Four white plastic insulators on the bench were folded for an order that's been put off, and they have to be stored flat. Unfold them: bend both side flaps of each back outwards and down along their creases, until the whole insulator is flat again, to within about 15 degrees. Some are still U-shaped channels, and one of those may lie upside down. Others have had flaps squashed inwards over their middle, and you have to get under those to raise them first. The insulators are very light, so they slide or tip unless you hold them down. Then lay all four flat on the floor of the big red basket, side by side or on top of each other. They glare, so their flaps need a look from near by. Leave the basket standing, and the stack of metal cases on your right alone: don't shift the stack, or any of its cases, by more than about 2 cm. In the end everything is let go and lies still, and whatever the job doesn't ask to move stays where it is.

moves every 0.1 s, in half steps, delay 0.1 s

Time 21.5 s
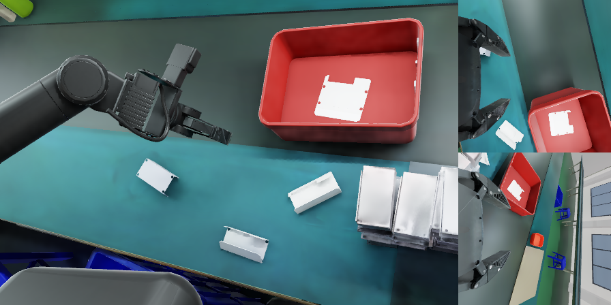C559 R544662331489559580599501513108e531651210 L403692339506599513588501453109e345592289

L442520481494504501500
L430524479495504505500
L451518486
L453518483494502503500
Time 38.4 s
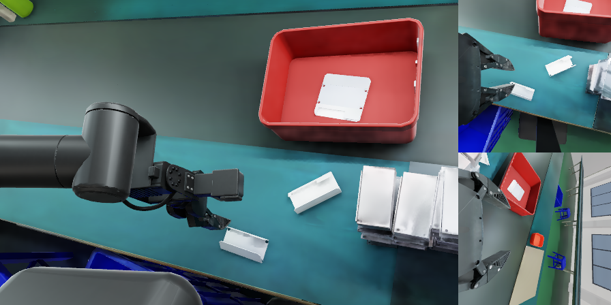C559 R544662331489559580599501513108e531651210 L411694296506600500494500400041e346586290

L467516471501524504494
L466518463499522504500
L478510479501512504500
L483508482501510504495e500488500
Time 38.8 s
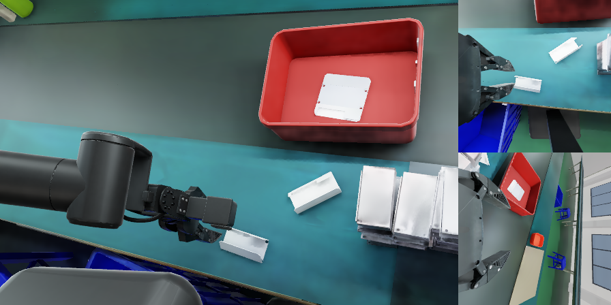C559 R544662331489559580599501513108e531651210 L405698290503600499479500402035e343585288

L483508484500512502495
L481508485500512502500
L484506486500508502500
L488504488500506502500
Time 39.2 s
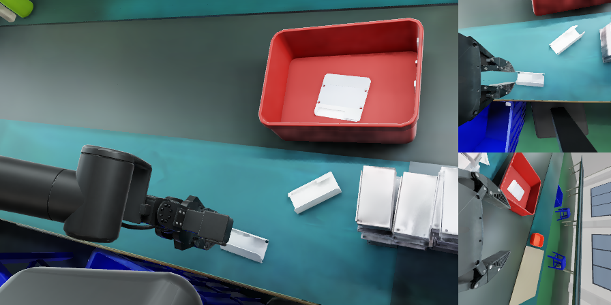C559 R544662331489559580599501513108e531651210 L402699287501600500471500404031e343584288

L491504491500506502500
L491504493
L491504493500506500500
L493502493500506500500
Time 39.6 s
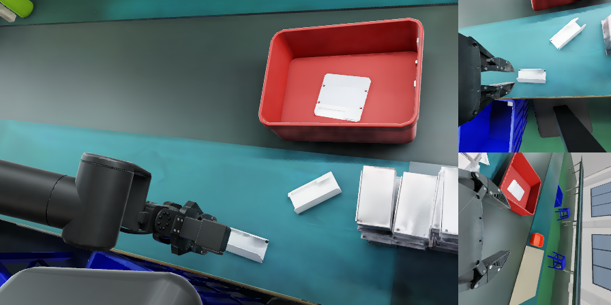C559 R544662331489559580599501513108e531651210 L401700286501600500468500405031e343583288

L491502493500504502500
L493502497
hold
hold
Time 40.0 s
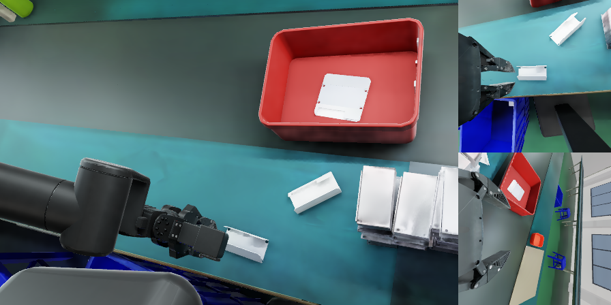C559 R544662331489559580599501513108e531651210 L400701284500600500465500406031e343583288

L501498504
L501498504
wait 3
L513504494
L528508487
L547516474
L560522470
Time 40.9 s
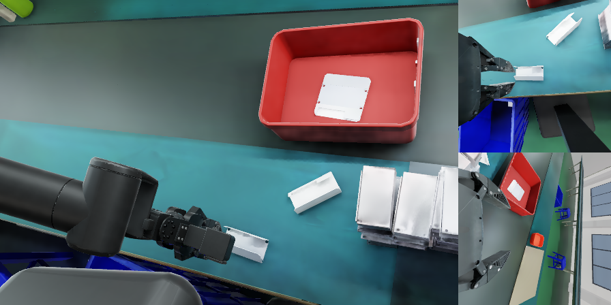C559 R544662331489559580599501513108e531651210 L405702283500600501465501406031e347587291

L545516477
L518520489
L502528498e516504510
L500532498e518502509
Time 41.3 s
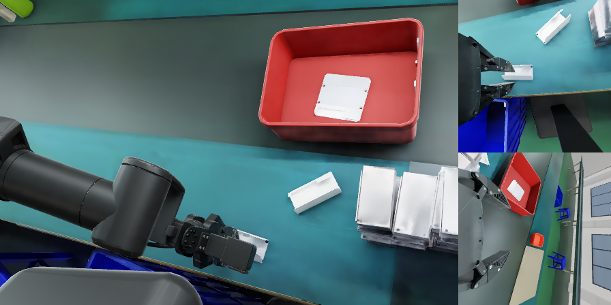C559 R544662331489559580599501513108e531651210 L411705280501600501465501406031e353594294

L494526501
L496520501
L497516496
L500512498
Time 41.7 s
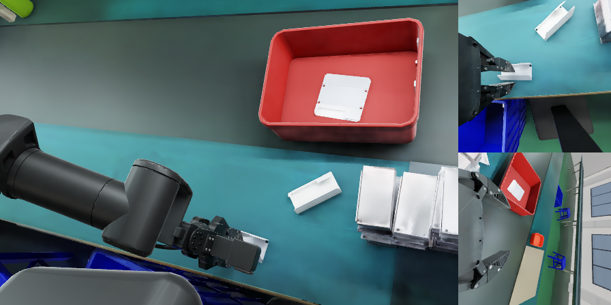C559 R544662331489559580599501513108e531651210 L411710280500600501465501406031e355595295

L498508498
L497504496498500500482
L497502492498500500482
L495500495500498500474
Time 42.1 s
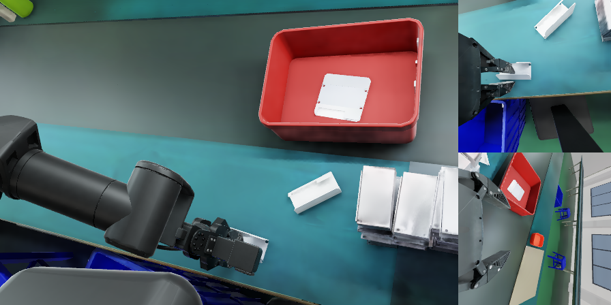C559 R544662331489559580599501513108e531651210 L411711279500600500465500406017e355595295

L495500495500498500483
L497502494500500500491e505498503
L497502496e505496503
L497502496498500502514
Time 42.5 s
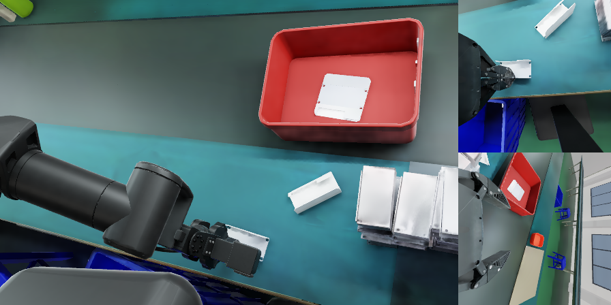C559 R544662331489559580599501513108e531651210 L410711279501600501465501406002e355595295

L497502496498498502514
L498502500500498500511
L498502500500500500505
hold
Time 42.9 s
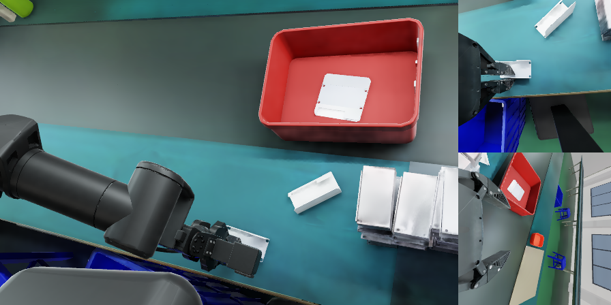C559 R544662331489559580599501513108e531651210 L410711279500600500465500406014e356595295

hold
hold
L500488500
L500474500
L502464502
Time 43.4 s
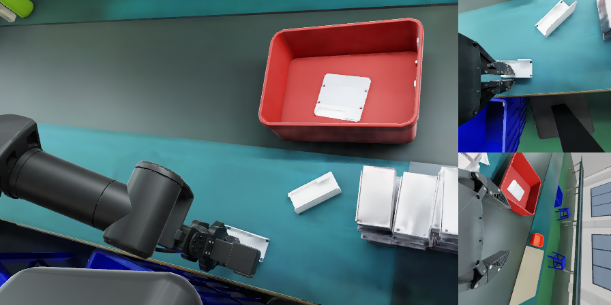C559 R544662331489559580599501513108e531651210 L410709278499600500465500406015e355593295

L503460504
L506470511490500502495
L509480519481500505495
L509486531481500509493e531454519
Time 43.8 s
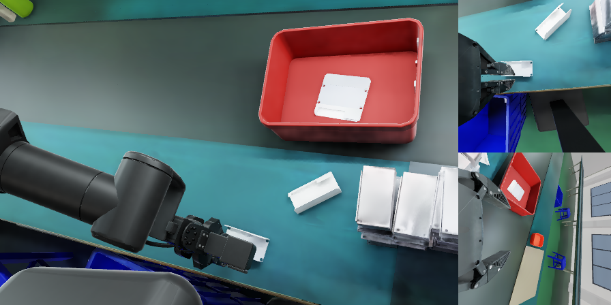C559 R544662331489559580599501513108e531651210 L411703279497600491465491407012e356588296

L507486531481500509495
L504492524491500506500
L500498514
hold
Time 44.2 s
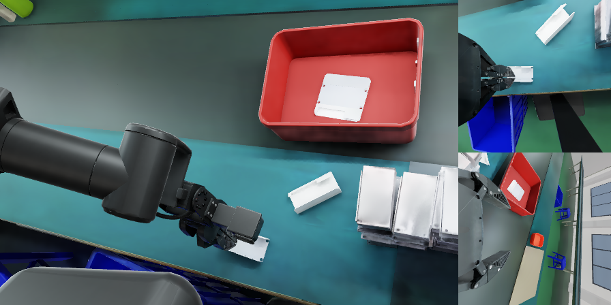C559 R544662331489559580599501513108e531651210 L412701283493598483466482408004e360583299

hold
hold
L501510506488500504496
L504520514479500507500
L503528518488500504500
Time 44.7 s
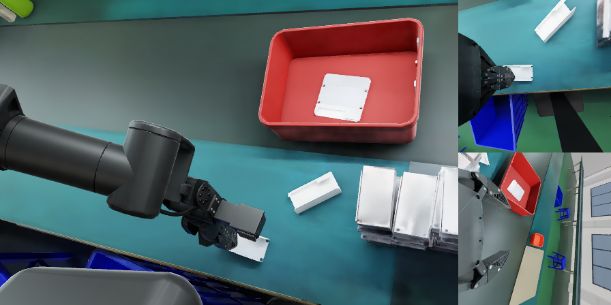C559 R544662331489559580599501513108e531651210 L412702282491597477466475409000e362583299

L499530508
L497528494
L500524498
L500518498
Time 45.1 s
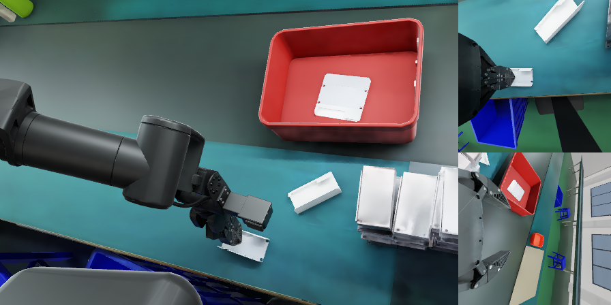C559 R544662331489559580599501513108e531651210 L412708284490596474466472410000e365585301

L500514498
L502510500
L502508500
L502508500
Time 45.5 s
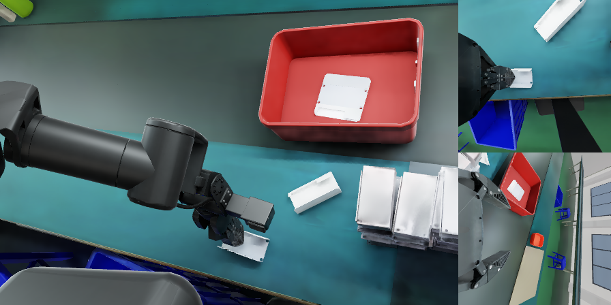C559 R544662331489559580599501513108e531651210 L412710284490596474467472410000e366587301

L502508500
L499504494502500500514
L496502488504500499513
L496504486513500494518
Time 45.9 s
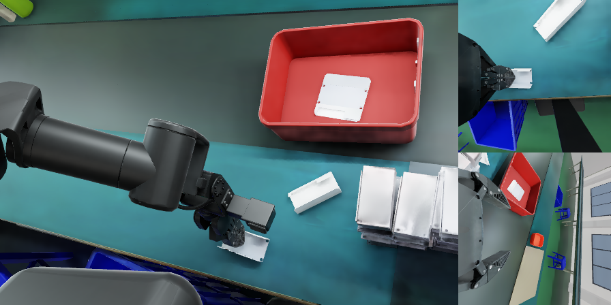C559 R544662331489559580599501513108e531651210 L412710283490596475467473410008e364588300

L496506488523500490512
L496508488527500490511
L498510490529500489508
L499510492523500490505
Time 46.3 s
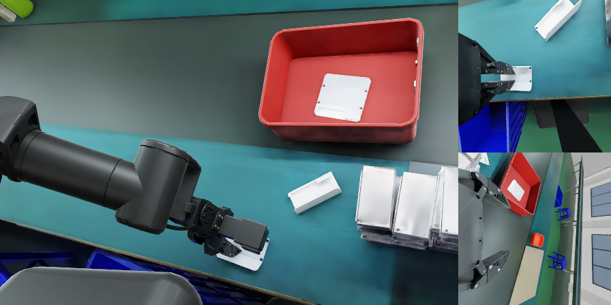C559 R544662331489559580599501513108e531651210 L411711282497600494465494406019e359591298

L499508492515500494500
L499504494511500494500
L499502496511500494500
L500502498510500496511
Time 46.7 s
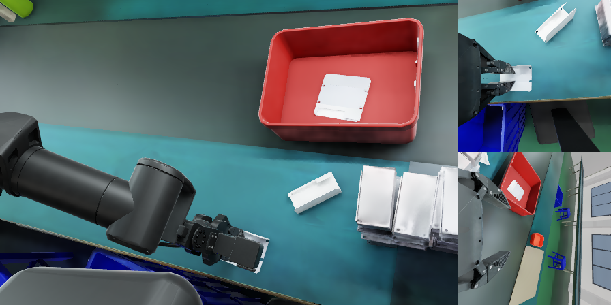C559 R544662331489559580599501513108e531651210 L411711282502600505465505406022e356595295

L500502502508500497511
L501504504502500498516
L501506504500498500512
L501508504492498503512
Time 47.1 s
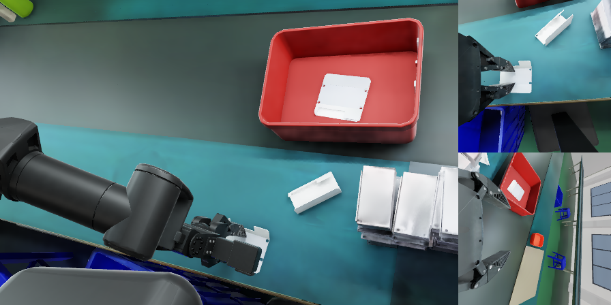C559 R544662331489559580599501513108e531651210 L412711284504600509465509407038e355595295

L500510500487500506507
L500508498486500504500
L497508496488500504500
L497506494494500503500
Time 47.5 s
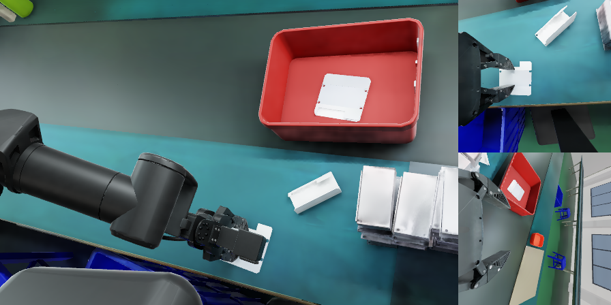C559 R544662331489559580599501513108e531651210 L412712285501600501465501406045e357594296

L497504494
L509496491500500500507
L520488487500500500507
L519490491500456498520
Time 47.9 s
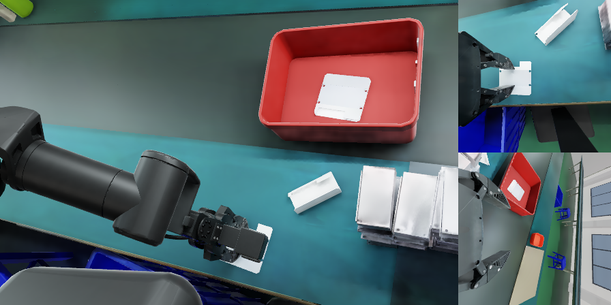C559 R544662331489559580599501513108e531651210 L413712284499600500466500406048e358595296

L512496498500412498517
L504502501498394498526e455556457
L504504501500388498518e455532461
L497504507500386502525
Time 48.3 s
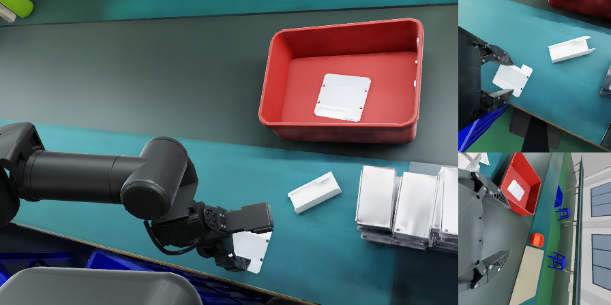C559 R544662331489559580599501513108e531651210 L416710283501600500524500403073e352604290

L490506502498392502518
L494504499500396500526
L495502493498396498519
L498508490498440498512
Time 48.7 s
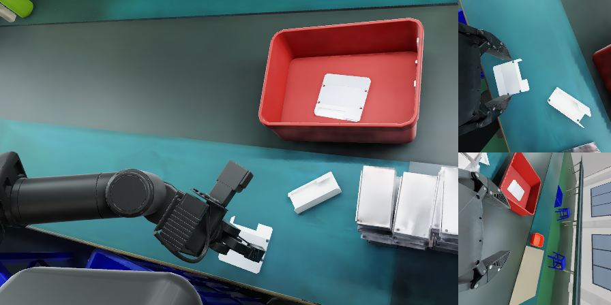C559 R544662331489559580599501513108e531651210 L415711284500600501587500451100e342608281

L498516490498486500505
L501514496
L500512500
L500512500
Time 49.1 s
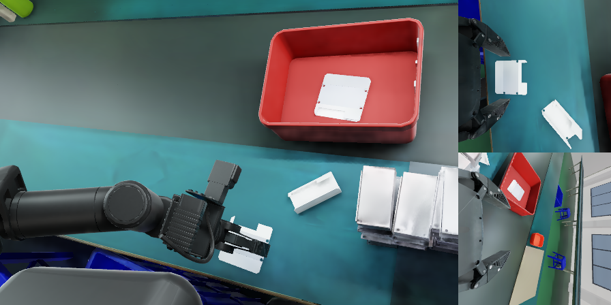C559 R544662331489559580599501513108e531651210 L415713283500600500594500465109e340610278

L500512498
L500512498
L500510498
L502506500
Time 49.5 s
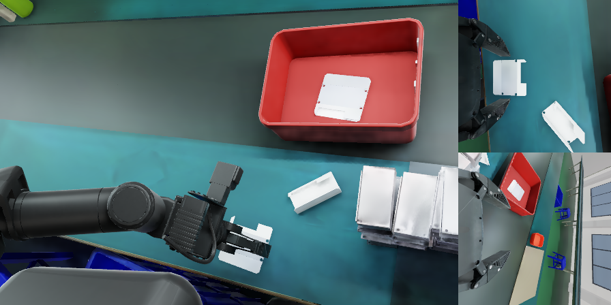C559 R544662331489559580599501513108e531651210 L414715283500600500594500465109e341611278

hold
hold
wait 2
L500510500
L500520502
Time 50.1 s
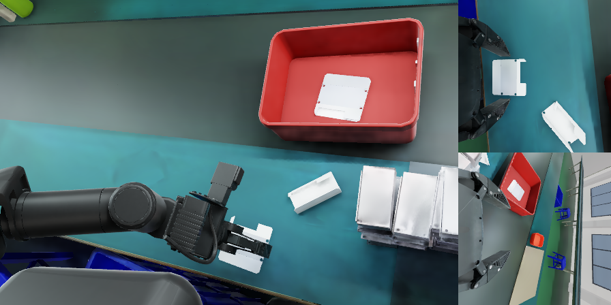C559 R544662331489559580599501513108e531651210 L415716283500600500594500465109e341612278

L500520500
L500514500
L500500498500500500492
L500492498500500500491
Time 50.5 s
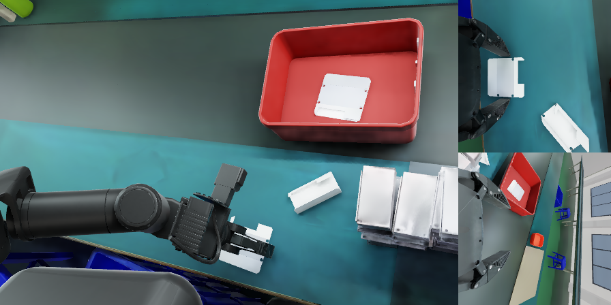C559 R544662331489559580599501513108e531651210 L415719283500600500594500465108e342613278

L500490500500500500480
L500492500500500500482
L498496498500500500486
L498498498500500500489
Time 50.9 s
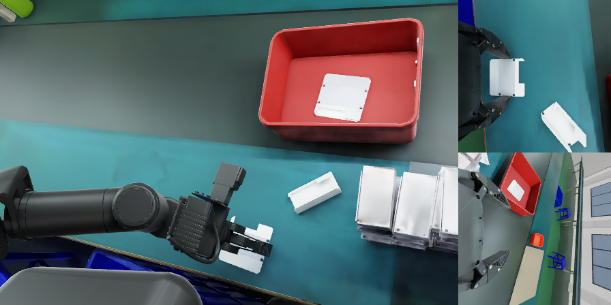C559 R544662331489559580599501513108e531651210 L415717284500600500594500465099e341612278

L498488498500500500489
L498480498500500500489
L498444500
L498412502
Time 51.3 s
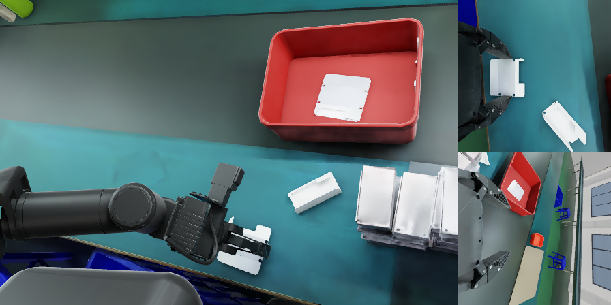C559 R544662331489559580599501513108e531651210 L414712282499600499594500465099e340610278

L503440508
L503480508
hold
hold
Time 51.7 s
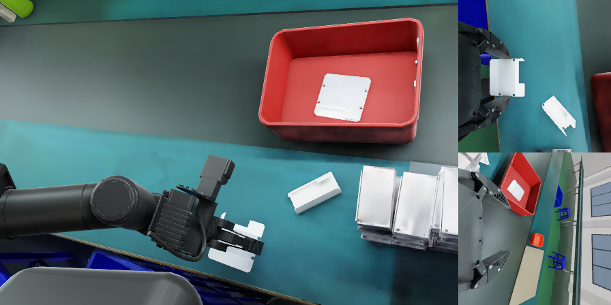C559 R544662331489559580599501513108e531651210 L415705283500600500594500465099e339607278

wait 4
L513488516502500500490
L523476531504500499490
L544458558508500497490
L554448574510500496490
L562442585512500496490
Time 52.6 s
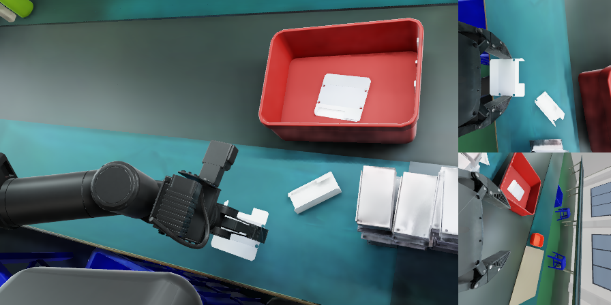C559 R544662331489559580599501513108e531651210 L422697292501600503594500465099e343605283

L562442583512500496490
L554452574512500496490e541464544
L547464563510500496490e537462539
L540468558508500497490
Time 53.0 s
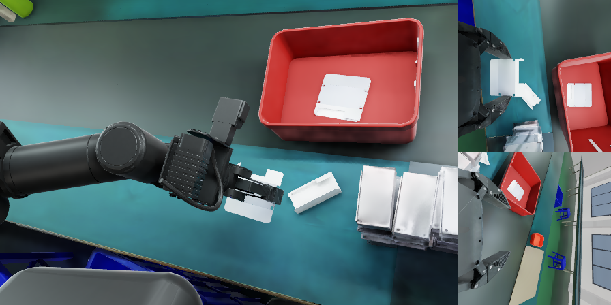C559 R544662331489559580599501513108e531651210 L432688305504600509594500465099e349601290

L524482537
L528484538506500499490
L538484547506500499490
L546478559508500497490e543472528
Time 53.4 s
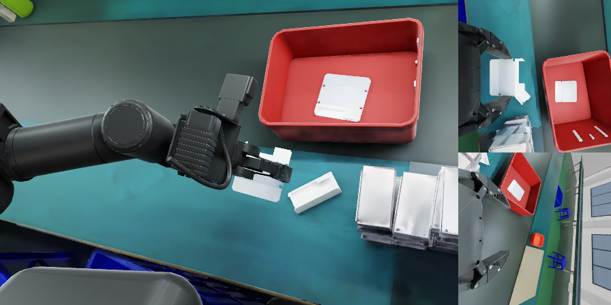C559 R544662331489559580599501513108e531651210 L439684315505599514594500465099e356597295

L528486538e527474518
L527490540506500499490
L536494549506500497490
L546488559508500497490
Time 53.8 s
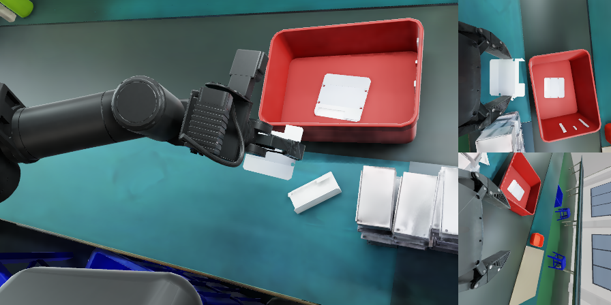C559 R544662331489559580599501513108e531651210 L445682323506598517594500465099e362594298

L528492538506498499490
L530496538506500497490
L538500551508500497490
L548498561508500497490e553488518
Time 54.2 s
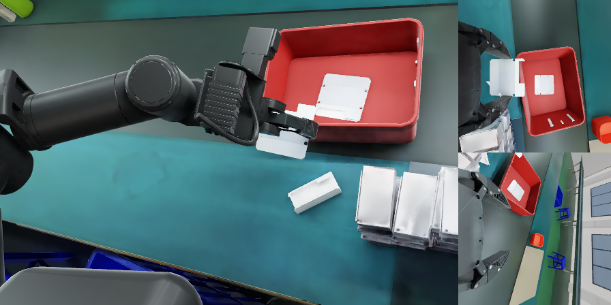C559 R544662331489559580599501513108e531651210 L453680333508597522594500465099e370593301

L530498538e536488510
L526500538506498501490
L536504549508498499490
L548502557508500497490
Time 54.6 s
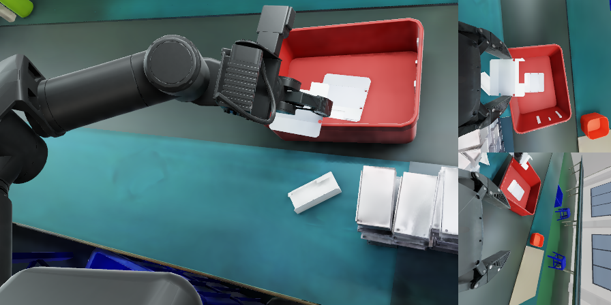C559 R544662331489559580599501513108e531651210 L459680341509596525594500466099e377592303

L526502536
L526516534506500499490
L534530545506500497490
L538540547506500497490
